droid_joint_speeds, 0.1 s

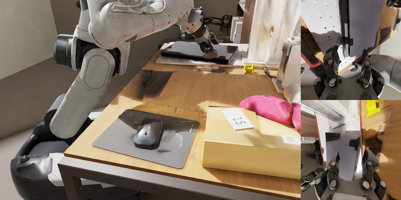R joints -78 -56 53 -116 -3 57 7, 419 -121 74, 67 21 -71, -36 -75 -55, 71. L joints 76 -57 -82 -95 16 -18 -82, 358 197 81, 6 -67 -74, -45 -68 58, 66. Camera 96 -1024 325, 4 89 -46, 100 -6 -4

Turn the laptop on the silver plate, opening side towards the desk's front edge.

[-0.08, -0.15, 0.07, 0.09, -0.20, -0.04, 0.15, 0.42, -0.04, 0.23, 0.26, 0.03, -0.10, 0.04, 0.20, 0.46]
